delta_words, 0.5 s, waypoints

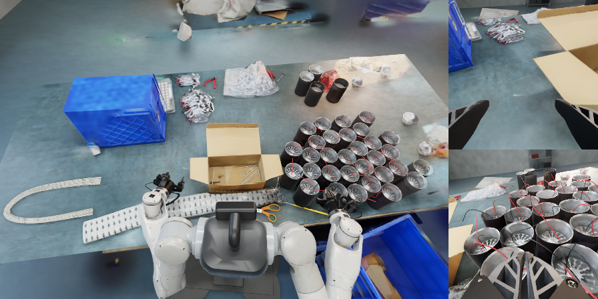R 482 1045 393, 7 45 89, 98 12 -14, 3. L -258 1120 498, 23 56 79, 96 2 -29, 82. Camera 1288, 0 86 51, 100 0 0

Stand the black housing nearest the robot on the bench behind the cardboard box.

R right 5 down 54 away 39 tipnear 13 cw 19 tipright 5 open 24
